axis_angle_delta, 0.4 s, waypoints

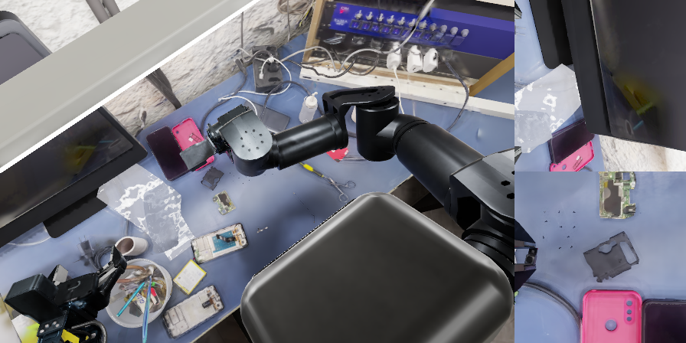R 409 -70 69, -1 0 -100, 100 -7 -1, 16. L 360 318 222, 79 -24 -57, -28 -96 2, 107. Camera 162 33 853, 22 -15 -96, -58 -82 0

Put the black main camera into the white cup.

right position: -4.8 -14.6 3.9; rotation: -0.11 -0.99 0.09 0.4; gripper: 0.0
